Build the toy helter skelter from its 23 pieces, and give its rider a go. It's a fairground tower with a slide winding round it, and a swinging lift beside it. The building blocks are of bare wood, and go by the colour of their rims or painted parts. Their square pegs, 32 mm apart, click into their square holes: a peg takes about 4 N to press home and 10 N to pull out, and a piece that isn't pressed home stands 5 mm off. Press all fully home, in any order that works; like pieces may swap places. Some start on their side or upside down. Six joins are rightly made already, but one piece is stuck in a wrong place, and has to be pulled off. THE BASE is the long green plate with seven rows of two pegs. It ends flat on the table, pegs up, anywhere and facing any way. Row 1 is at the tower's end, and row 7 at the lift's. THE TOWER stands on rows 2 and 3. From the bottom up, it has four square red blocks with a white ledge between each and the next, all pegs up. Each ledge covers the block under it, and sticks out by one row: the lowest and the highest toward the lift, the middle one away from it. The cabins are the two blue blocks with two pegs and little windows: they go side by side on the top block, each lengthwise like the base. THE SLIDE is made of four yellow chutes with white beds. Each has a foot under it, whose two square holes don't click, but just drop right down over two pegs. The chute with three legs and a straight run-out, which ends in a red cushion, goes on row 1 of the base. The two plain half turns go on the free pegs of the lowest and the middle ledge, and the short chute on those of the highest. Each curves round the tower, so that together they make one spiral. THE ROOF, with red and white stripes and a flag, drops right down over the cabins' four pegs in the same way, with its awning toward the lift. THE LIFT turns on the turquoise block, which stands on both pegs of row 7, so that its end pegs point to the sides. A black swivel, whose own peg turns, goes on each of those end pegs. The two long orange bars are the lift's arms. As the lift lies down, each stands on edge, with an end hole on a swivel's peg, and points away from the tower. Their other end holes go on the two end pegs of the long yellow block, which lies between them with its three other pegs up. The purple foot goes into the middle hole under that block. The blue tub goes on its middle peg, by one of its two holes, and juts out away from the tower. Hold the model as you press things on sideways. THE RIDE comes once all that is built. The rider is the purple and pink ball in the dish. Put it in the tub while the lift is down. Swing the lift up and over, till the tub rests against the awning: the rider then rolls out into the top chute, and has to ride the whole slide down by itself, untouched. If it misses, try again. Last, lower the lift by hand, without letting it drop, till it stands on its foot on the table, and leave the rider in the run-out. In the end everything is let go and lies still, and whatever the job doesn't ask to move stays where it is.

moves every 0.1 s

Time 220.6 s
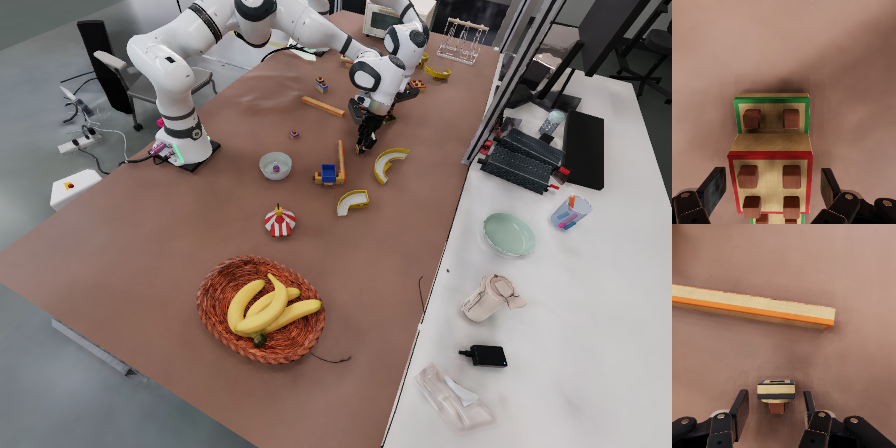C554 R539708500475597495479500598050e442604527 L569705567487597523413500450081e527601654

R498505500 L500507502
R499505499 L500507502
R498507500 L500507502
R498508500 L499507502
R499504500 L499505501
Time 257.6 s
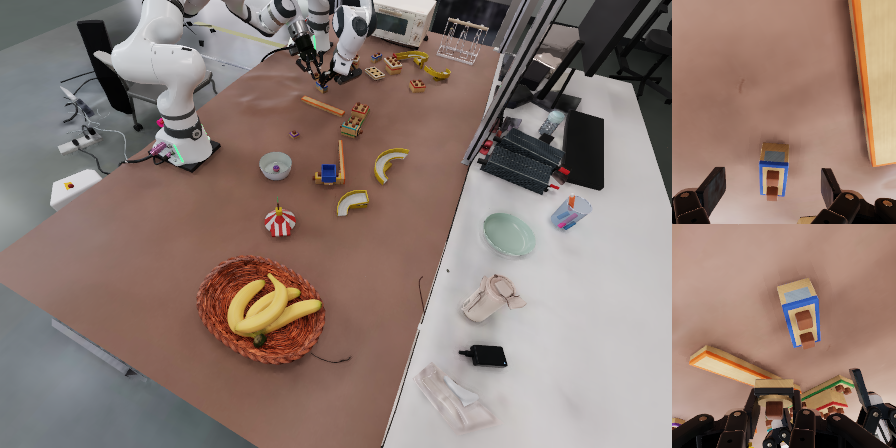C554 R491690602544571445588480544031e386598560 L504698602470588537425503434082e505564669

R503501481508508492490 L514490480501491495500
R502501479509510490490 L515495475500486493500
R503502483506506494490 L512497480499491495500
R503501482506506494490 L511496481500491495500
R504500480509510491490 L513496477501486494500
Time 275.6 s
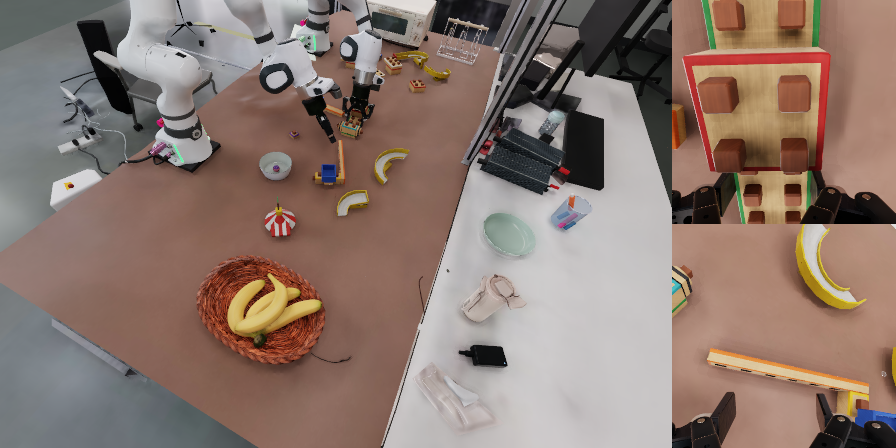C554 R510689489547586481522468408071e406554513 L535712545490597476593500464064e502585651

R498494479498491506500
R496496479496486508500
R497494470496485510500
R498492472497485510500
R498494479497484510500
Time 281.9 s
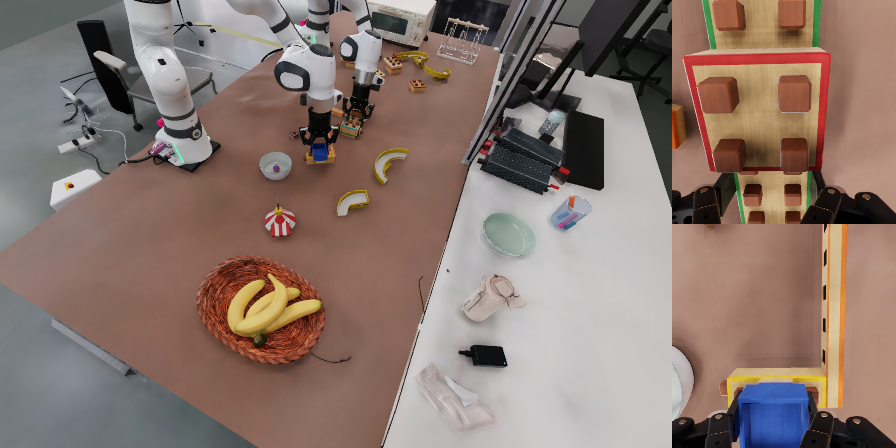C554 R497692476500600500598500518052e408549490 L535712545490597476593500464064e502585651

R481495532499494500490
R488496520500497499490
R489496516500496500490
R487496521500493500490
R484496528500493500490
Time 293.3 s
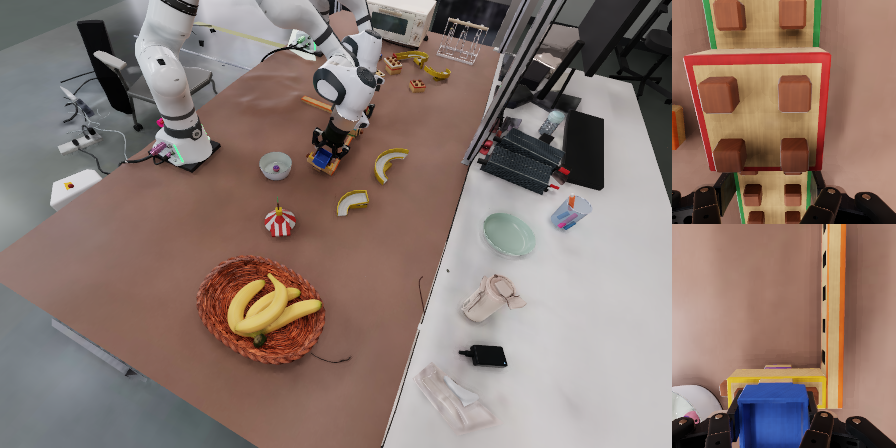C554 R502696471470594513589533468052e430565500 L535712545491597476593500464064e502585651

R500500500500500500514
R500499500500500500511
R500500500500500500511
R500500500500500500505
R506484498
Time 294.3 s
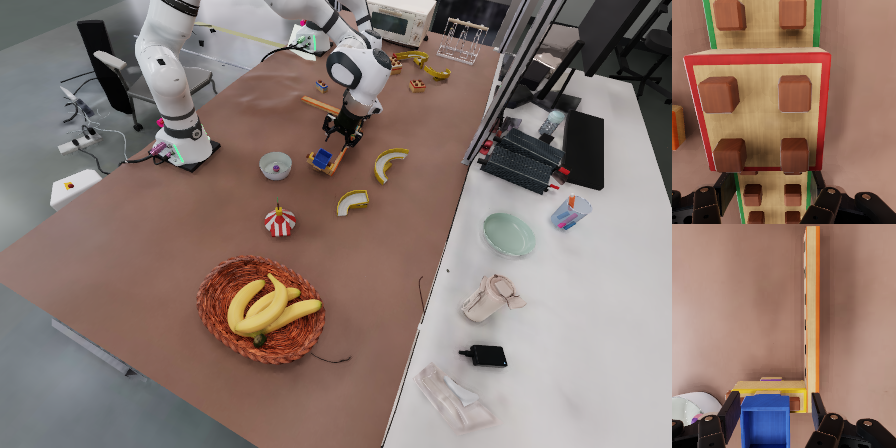C554 R512686477470595512589533468063e431567501 L535712545491597476593500464064e502585651

R521500518
R520500517
R519507518
R518512517499500500500
R516511514
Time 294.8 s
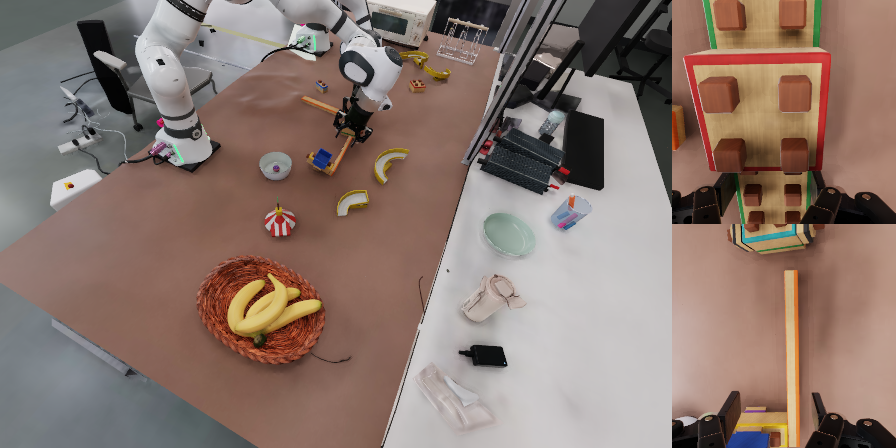C554 R522689486470595511589532468063e437573504 L535712545491597476593500464064e502585651

R510506508
R507505506
R505507506
R506509507
R506508506
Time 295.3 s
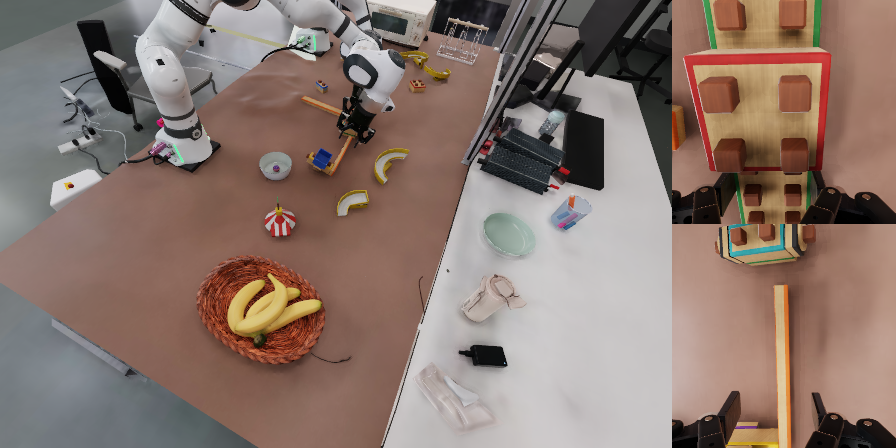C554 R524692489469595511589533468063e439577505 L535712545491597476593500464064e502585651

R506505504
R504504503
R501506503
R500507502
R500507502
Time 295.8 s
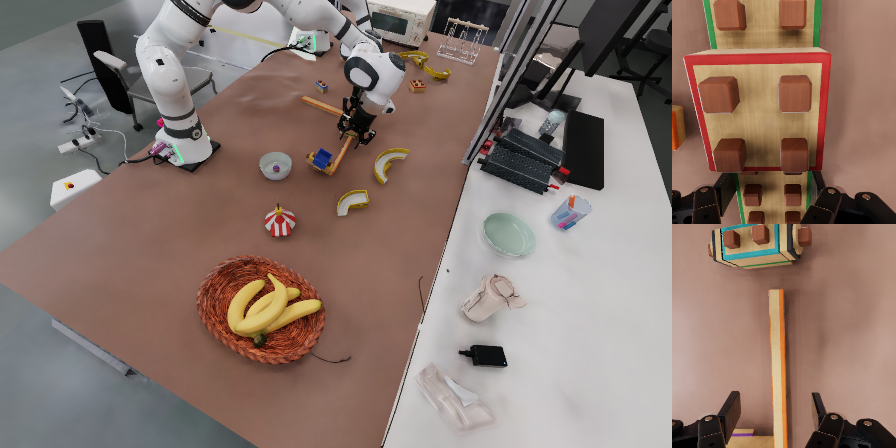C554 R525694490469595511589533468063e440579505 L535712545491597476593500464064e502585651

R500504501
R501502501
hold
hold
hold
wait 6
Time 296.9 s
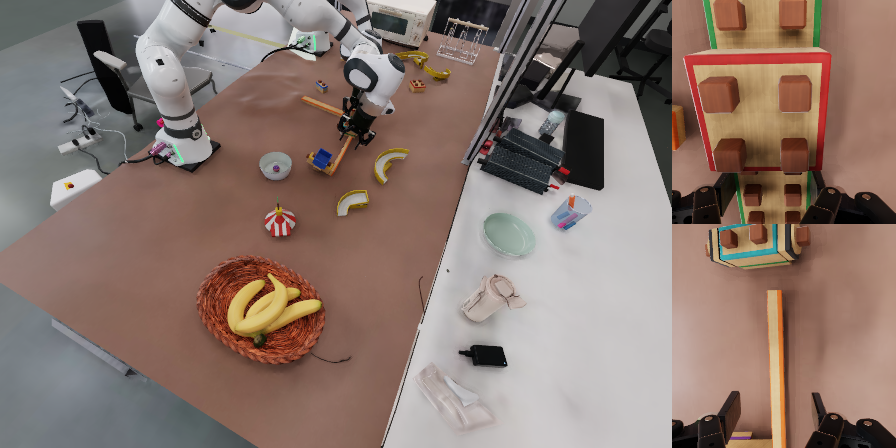C554 R525695491470595512589532468063e441579506 L535712545491597476593500464064e502585651

R496512503500500500463
R493521504500499500463
R492525504499499500466
R496513503499500500475
R498507502500500500485
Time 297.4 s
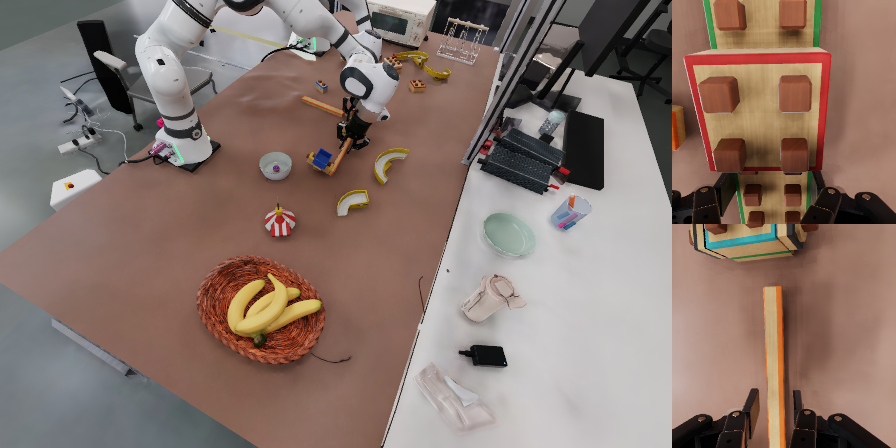C554 R523703492469595510589532468029e441581508 L535712545491597476593500464064e502585651

R497508501501500500494
R496511501
R497510502
R498507502
R498507502
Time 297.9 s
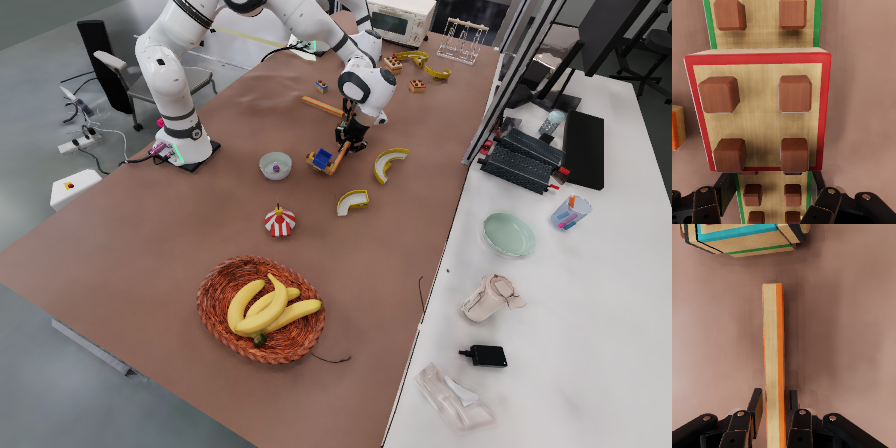C554 R521707492469595511589532468026e442582508 L535712545491597476593500464064e502585651

R498508501
R498507501
R499505501
R499502501
hold
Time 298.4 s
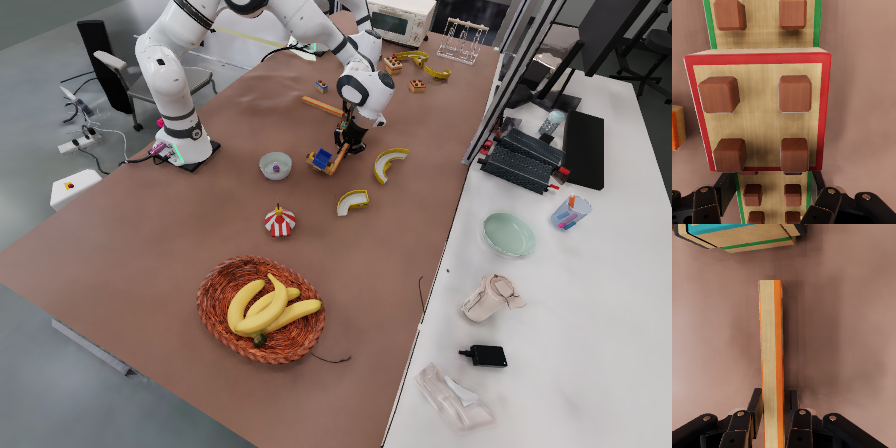C554 R520710493469595511589532468026e442583509 L535712545491597476593500464064e502585651

hold
hold
R500500501500500500474
R500499501500500500474
R500499500500500500477
R500499500500500500484
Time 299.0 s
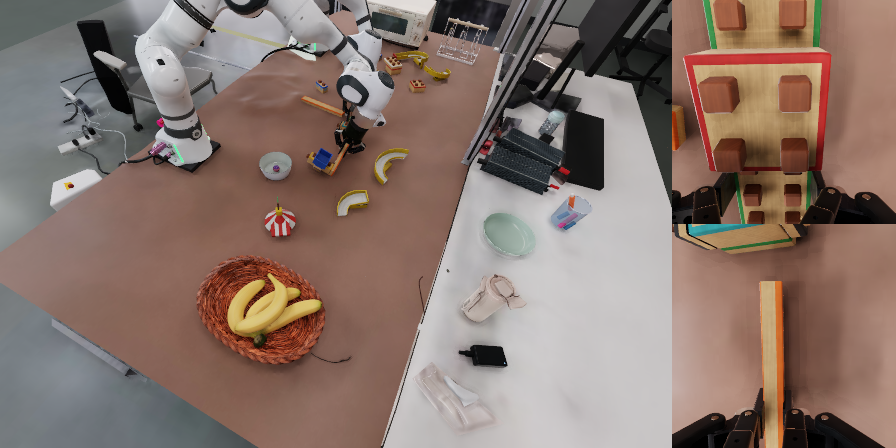C554 R520710493470595511589532469017e442583509 L535712545491597476593500464064e502585651

R500499500500500500484
R500499500500500500484
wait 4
R503478501499500499490
R507457502499500498490
R512447506498500495490
R515457507496500494490
R521479509495500493490
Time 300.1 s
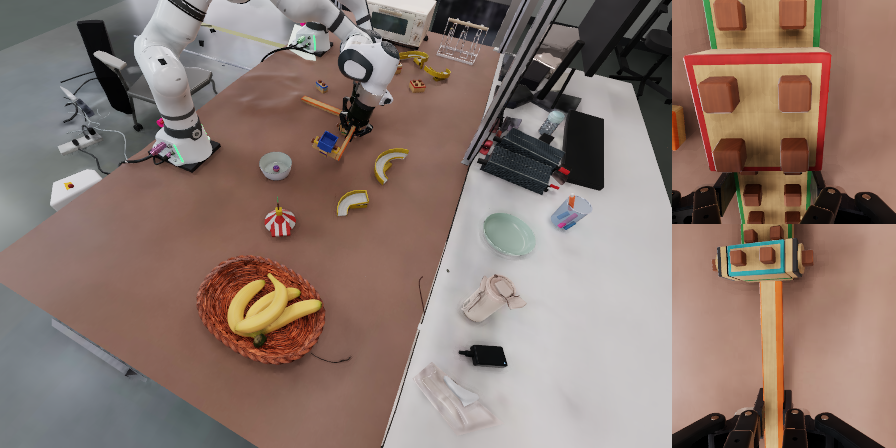C554 R527690495477597508591524467017e436574508 L535712545491597476593500464064e502585651

R527488511495500493490
R528499509496500492490
R526508507495500492490
R519517507496500493490
R516518507496500493490
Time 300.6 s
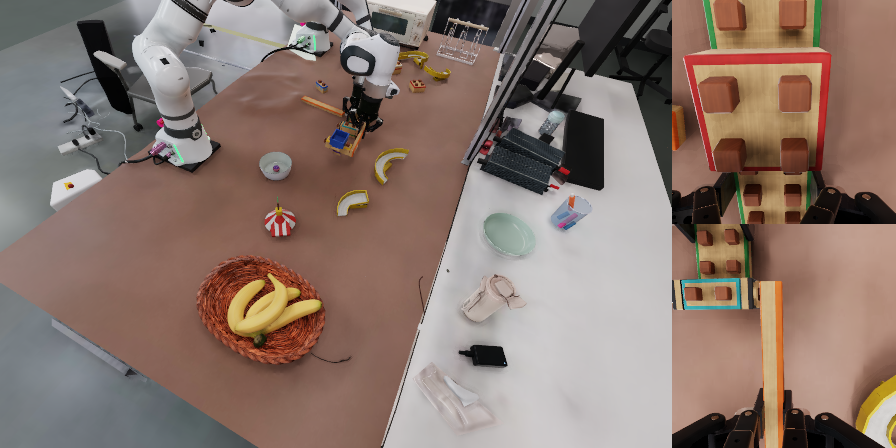C554 R539692500491600500594508466017e436577513 L535712545491597476593500464064e502585651

R510518504497500493490
R506518503497500493490
R500518503498500496490
R499515502
R499511501
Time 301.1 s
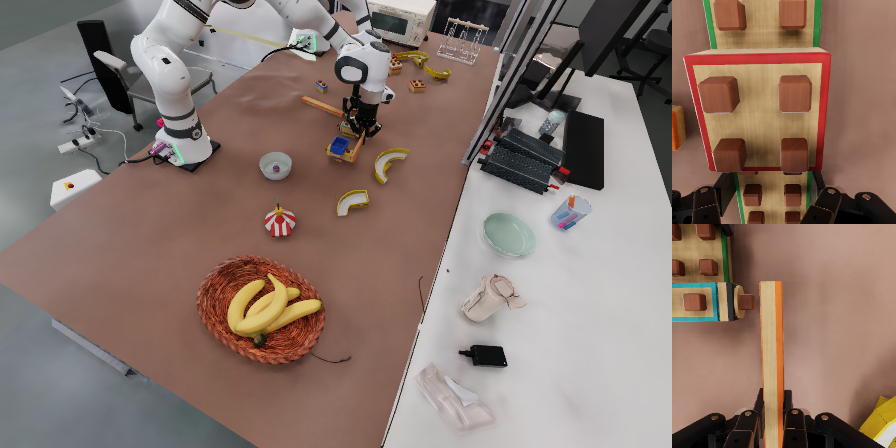C554 R540701502498600496594500466017e436580516 L535712545491597476593500464064e502585651

R501509500
R500508501
R500508500
R500508500
R501508500
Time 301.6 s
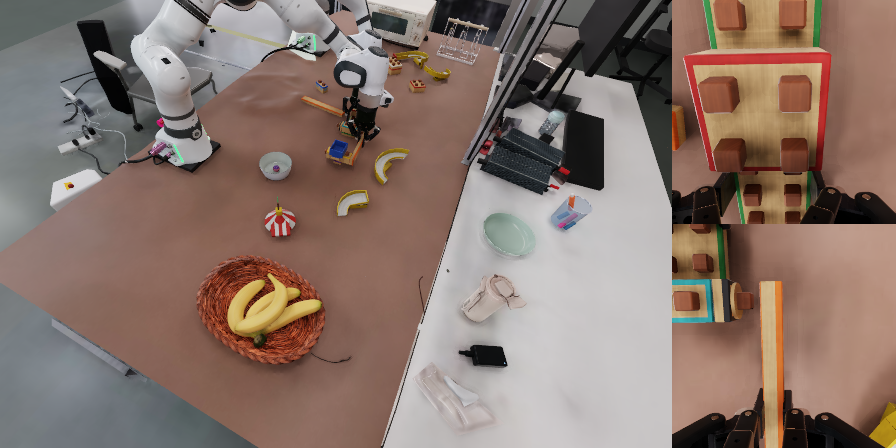C554 R540704502498600496594500466017e437581517 L535712545491597476593500464064e502585651

R501507501
R501503501
hold
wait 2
R500500502
R499500503500500499490
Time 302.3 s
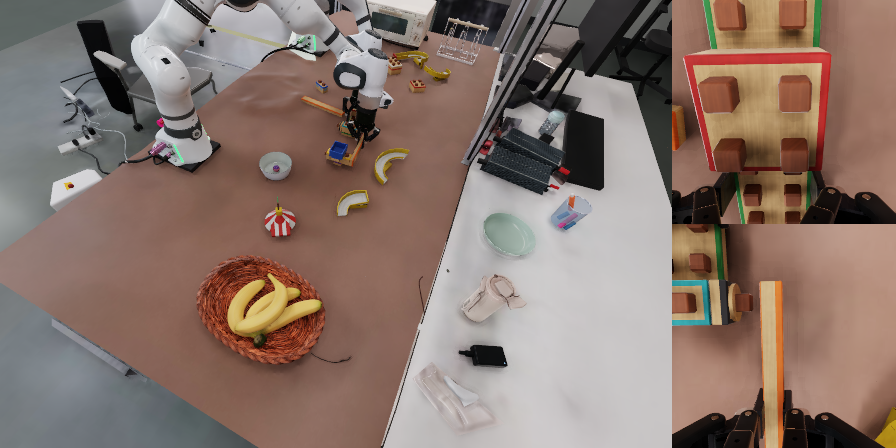C554 R540706502499600496594500466017e437582517 L535712545491597476593500464064e502585651

R497500503
R495500502
R495500501
R496499501
R495500502
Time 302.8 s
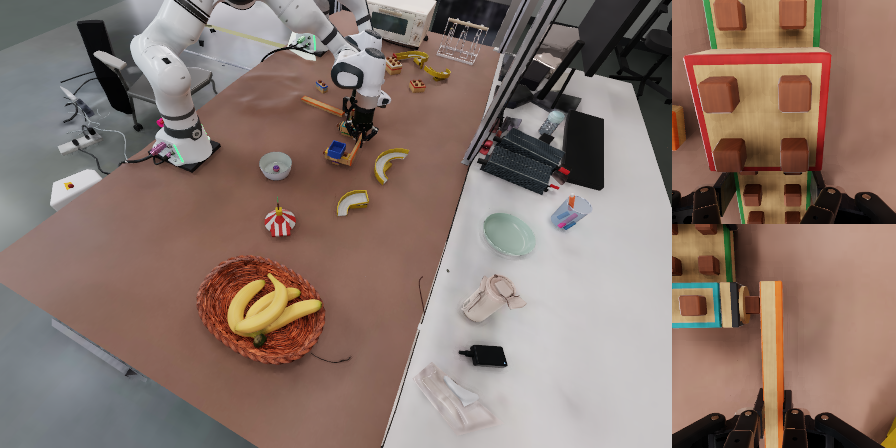C554 R538706503499600497594500466017e436581518 L535712545491597476593500464064e502585651

R494499502
R494500502
R494499502
R496499501
R497499501
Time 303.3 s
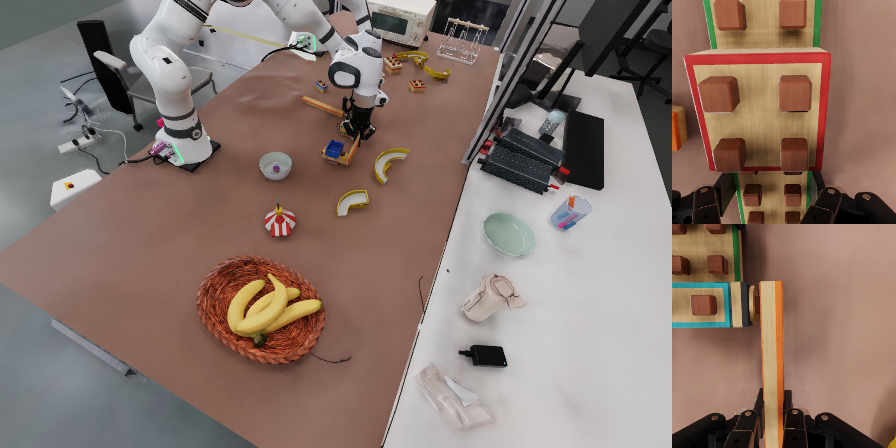C554 R536706504500600496594499466017e435579518 L535712545490597476593500463064e502585651

R498500501
R498500501
R498499501
R498499501
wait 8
R498501501 L503499498
R495501502 L506499497
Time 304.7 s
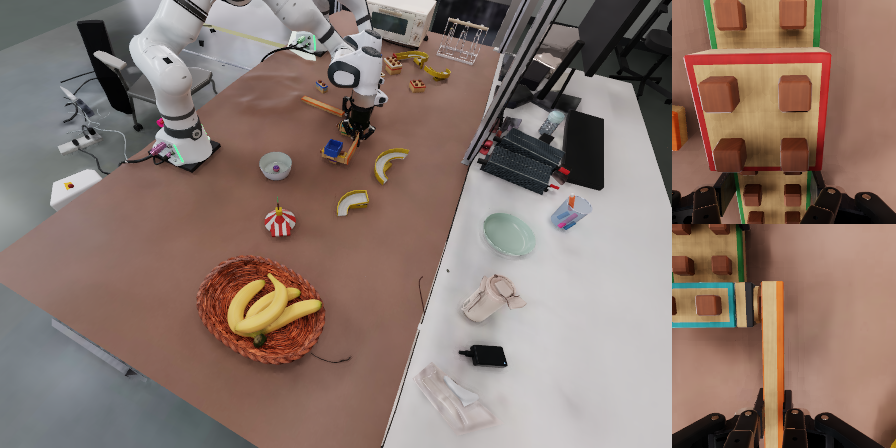C554 R535706504499600496594500466017e434579519 L535712545490597476593501464064e502585651

R494502502 L508499496
R494502502 L510499496
R495502502 L510499496
R496502502 L509499496
R497502502 L509499496
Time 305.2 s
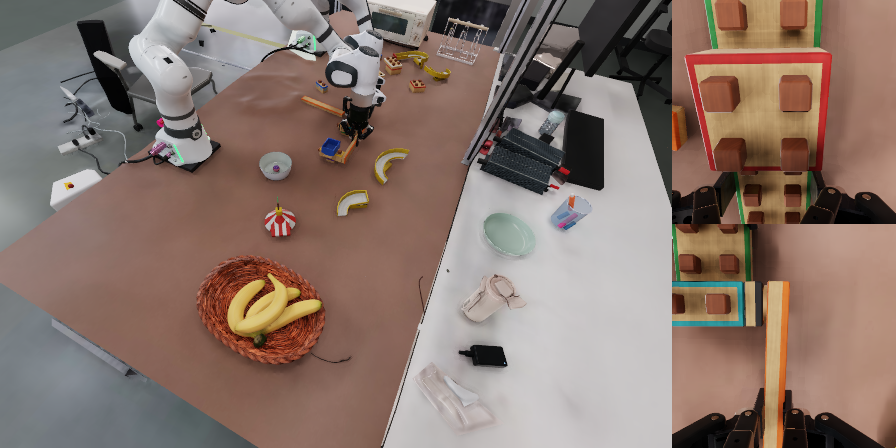C554 R534705504500600496594499466017e433578519 L535712545489597477593502463064e502585651

R497502502 L509499496
R499502501 L506499497
R501501501 L503499498
R503501500 L501500499
R504501499 L500500499
R504501499
R503501500
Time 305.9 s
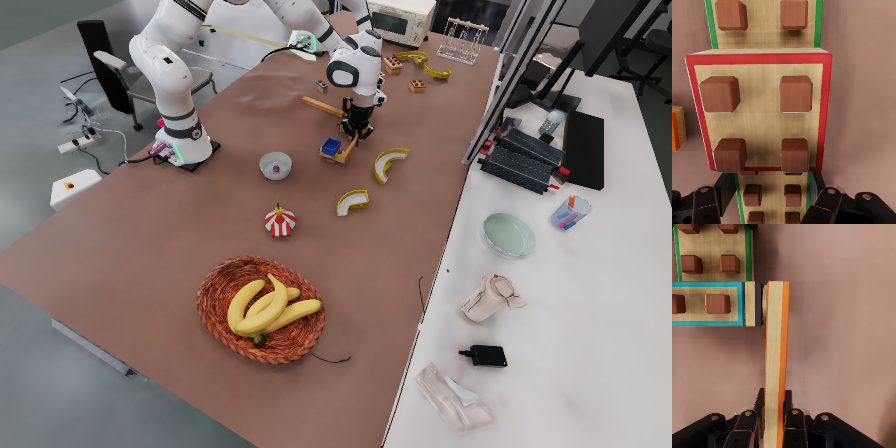C554 R534705504499600496594500466017e434578519 L535712545490597476593500464064e502585651

R503501500
R503501500
R503501500
R502501500
R502501500
R502501500
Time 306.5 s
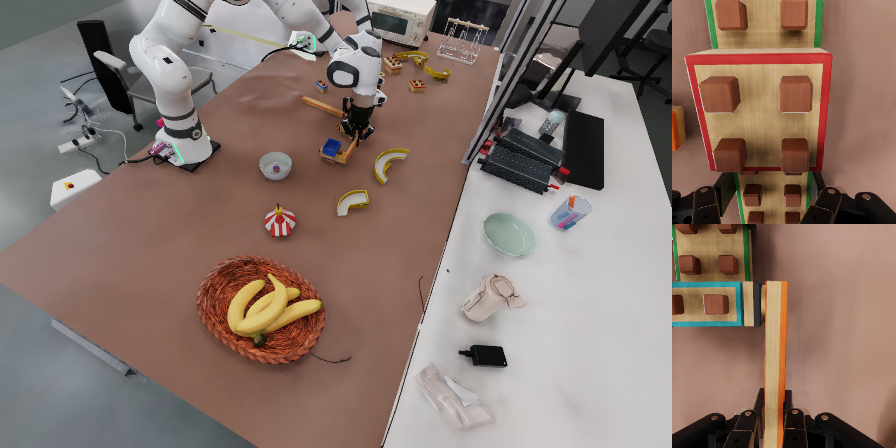C554 R534706504499600496594500466017e434579519 L535712545490597476593500464064e502585651

hold
hold
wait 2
R501500500501499499490
R503501499503497499490
R502501499503498499490
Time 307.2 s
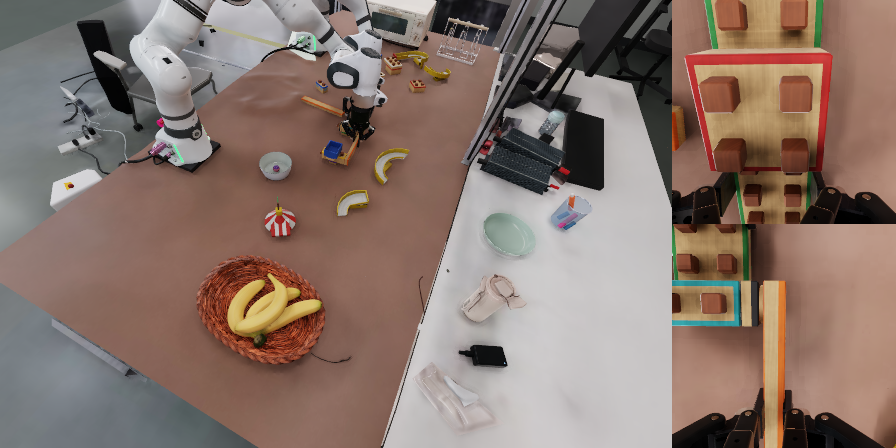C554 R535706504500600498595499468017e434579518 L535712545491597476593500464064e502585651

hold
hold
hold
hold
hold
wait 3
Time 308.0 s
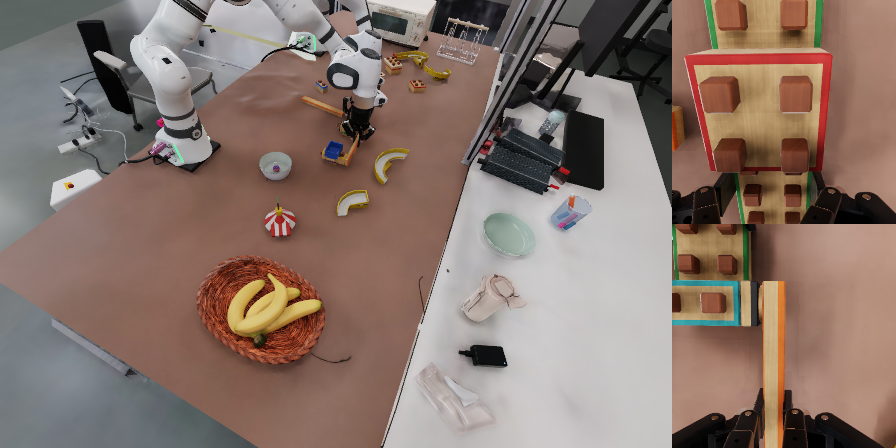C554 R535706504500600499595499468017e435578517 L535712545491597476593500464064e502585651

R500500500500500500514 L499499500500500500514
R500499500500500500511 L499499500500500500511
R500500500500500500511 L499499500500500500511
R497501500 L502499500500499500506
R497479499 L505482507
